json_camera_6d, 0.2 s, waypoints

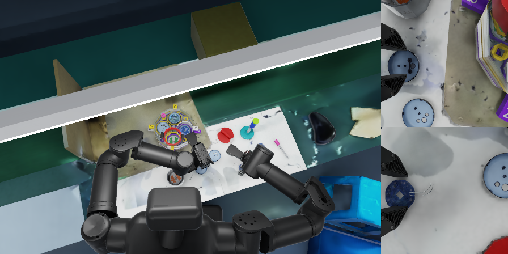R 282 216 1327, -2 34 94, 55 -79 29, 49. L 45 196 1284, -1 33 94, 91 -39 14, 40. Camera 1329, 1 -32 -95
{"right": {"position": [0.282, 0.216, 1.327], "rotation": [-0.837, -0.520, 0.170, 0.547, -0.785, 0.290], "gripper": 0.049}, "left": {"position": [0.045, 0.196, 1.284], "rotation": [-0.418, -0.858, 0.299, 0.908, -0.393, 0.143], "gripper": 0.040}}

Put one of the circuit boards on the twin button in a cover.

{"right": {"position": [0.266, 0.202, 1.299], "rotation": [-0.816, -0.568, 0.105, 0.574, -0.776, 0.263], "gripper": 0.044}, "left": {"position": [0.005, 0.188, 1.272], "rotation": [-0.419, -0.858, 0.296, 0.908, -0.394, 0.143], "gripper": 0.041}}
